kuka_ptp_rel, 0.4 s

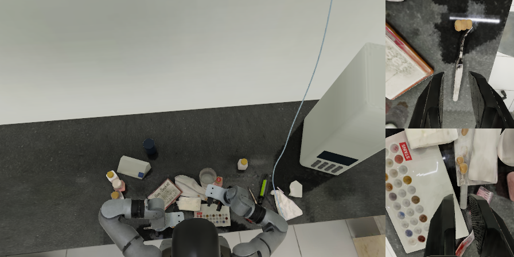R joints -42 -50 35 -34 17 81 50, 227 -95 49, 11 37 -92, 95 -32 -2, 14. L joints -85 61 -84 -43 -112 79 34, 142 126 50, 4 3 -100, -99 -11 -4, 23. Camera 14 17 1084, 48 -2 -88, -3 -100 1

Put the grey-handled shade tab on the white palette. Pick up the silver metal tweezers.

R: PTP_REL {A1 -1.41, A2 0.93, A3 2.63, A4 2.44, A5 -0.51, A6 -1.65, A7 -0.01}
R: GRIP(14.0)
L: PTP_REL {A1 -11.16, A2 -6.79, A3 -15.19, A4 1.21, A5 0.01, A6 -8.90, A7 -3.22}
L: GRIP(21.7)
